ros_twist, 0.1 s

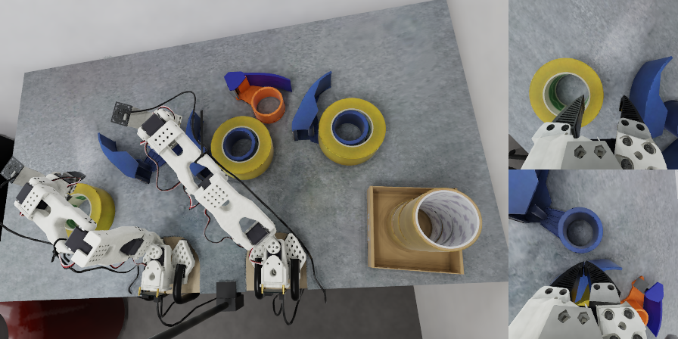R 254 81 95, 32 23 -92, 91 -36 22, 0. L 138 304 97, 23 28 -93, 81 -59 3, 46. Camera -19 -200 700, 26 18 -95, -4 -98 -19

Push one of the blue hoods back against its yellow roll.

right_twist: {linear: {x: -0.006, y: -0.001, z: -0.003}, angular: {x: -0.12, y: 0.13, z: 0.02}}
right_gripper: {position: 0.000}
left_twist: {linear: {x: -0.004, y: -0.001, z: 0.007}, angular: {x: -0.13, y: 0.09, z: -0.01}}
left_gripper: {position: 0.047}
